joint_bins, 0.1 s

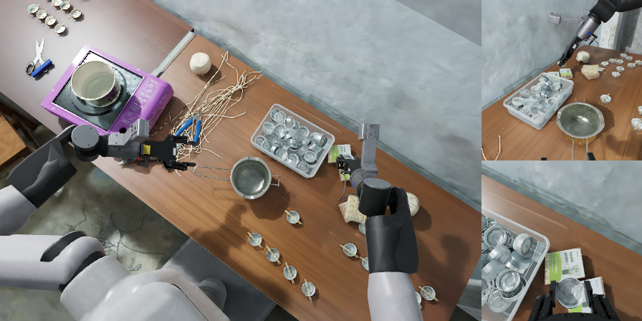R joints 70 22 -84 -61 79 44 -7, 622 -25 96, 47 33 -82, 59 -81 1, 36. L joints 65 47 -43 -118 -42 1 -48, 298 309 177, 64 -63 -44, -71 -71 -1, 55. Camera 202 28 1034, 20 19 -96, 68 -73 0

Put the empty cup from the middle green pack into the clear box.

125 124 130 121 132 130 118 110 128 128 128 128 128 128 128 205
